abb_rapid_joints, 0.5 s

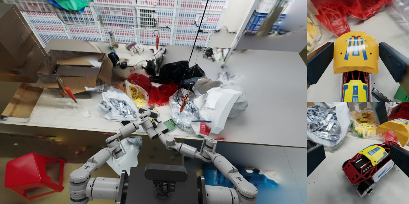R joints -41 105 7 -48 -29 30 86, 582 107 72, 78 55 -30, 57 -82 -1, 94. L joints -135 -104 148 -55 -5 60 -44, 677 78 88, 61 -20 -77, -30 -95 1, 63. Camera -95 47 1376, 56 2 -83, 7 -100 2
T_ROB_R: MoveAbsJ [-40.9,105.1,7.2,-48.5,-28.7,30.0,85.6], vmax, fine, tool0;
T_ROB_R: g_MoveTo 94.0;
T_ROB_L: MoveAbsJ [-134.7,-104.4,148.3,-54.5,-4.6,60.3,-44.0], vmax, fine, tool0;
T_ROB_L: g_MoveTo 63.4;

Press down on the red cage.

T_ROB_R: MoveAbsJ [-41.5,105.6,7.6,-47.3,-31.4,29.4,86.7], vmax, fine, tool0;
T_ROB_R: g_MoveTo 14.2;
T_ROB_L: MoveAbsJ [-134.6,-104.3,148.5,-54.1,-4.6,59.6,-43.8], vmax, fine, tool0;
T_ROB_L: g_MoveTo 58.8;
